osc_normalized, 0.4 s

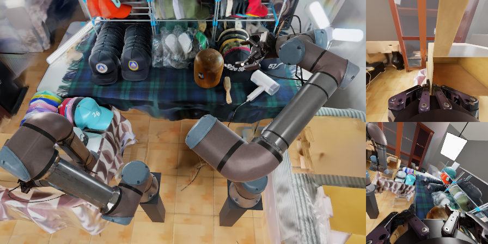R 439 -170 498, 40 73 -56, 90 -19 40, 87. L -13 831 78, 7 86 -50, 100 -8 0, 3. Camera -346 7 1198, 53 5 -85, 5 -100 -2

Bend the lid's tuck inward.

[0.000, 0.000, 0.000, 0.000, 0.000, 0.000, -0.99, 0.000, 0.000, 0.000, 0.000, 0.000, 0.000, 1.00]
